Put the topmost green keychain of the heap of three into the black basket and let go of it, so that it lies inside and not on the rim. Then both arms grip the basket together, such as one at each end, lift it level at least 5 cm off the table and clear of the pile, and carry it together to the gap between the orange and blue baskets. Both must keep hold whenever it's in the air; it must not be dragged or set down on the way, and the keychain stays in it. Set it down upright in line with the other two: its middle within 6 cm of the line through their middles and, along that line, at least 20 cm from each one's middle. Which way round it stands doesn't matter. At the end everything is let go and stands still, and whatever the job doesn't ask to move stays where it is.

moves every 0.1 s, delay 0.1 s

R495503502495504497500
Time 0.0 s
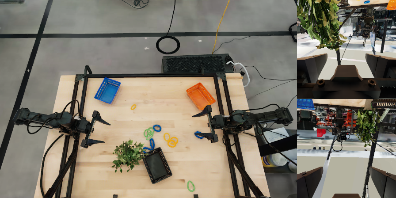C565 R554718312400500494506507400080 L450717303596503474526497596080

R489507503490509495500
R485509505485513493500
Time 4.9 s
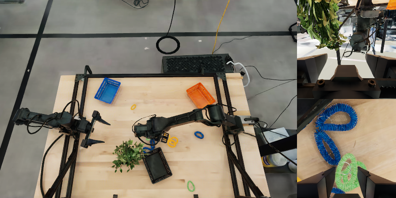C565 R501762310486599504405486529035 L450717303596502474526497596080

R515458494499491502490
R520463478499485504490
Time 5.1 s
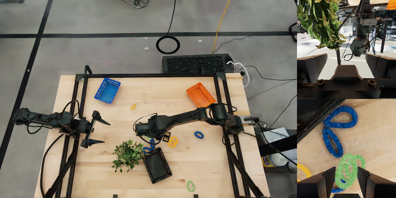C565 R503753309485599502404485524035 L450717303596502474526497596080

R524471464498481505490
R524481452497479505490
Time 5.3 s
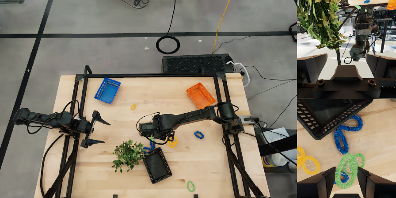C565 R509746299481598497402481508035 L450717303596502474526497596080

R522488449497479506490
R518493456498482505490
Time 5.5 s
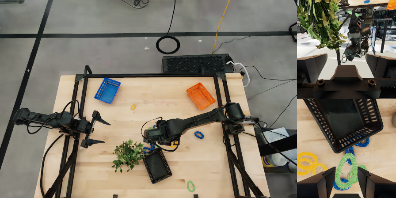C565 R513745292479597493402478498035 L450717303596502474526497596080

R515494464499485504490
R508496482499493502490
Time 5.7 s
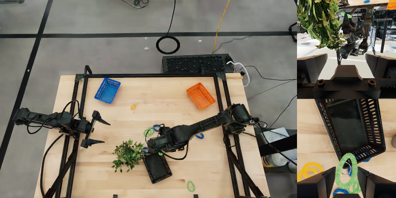C565 R516743284477597490404476487035 L450717303596502474526497596080

R503499494
hold
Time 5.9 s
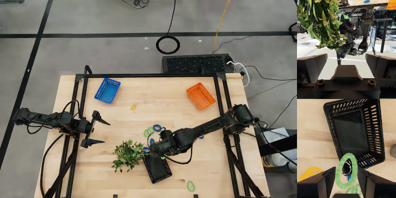C565 R517743283477597489404475486035 L450717303596502474526497596080

hold
hold
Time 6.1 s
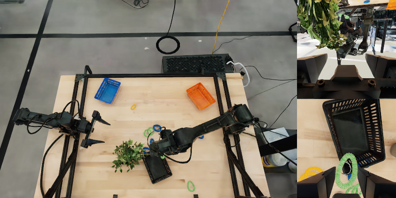C565 R517743283476597489404475486035 L450717303596502474526497596080

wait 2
R498499489504494499490 L506501502499499504500
R497500478507489498490 L513502503498499507500
R496501465511483497490 L519502505496498511500
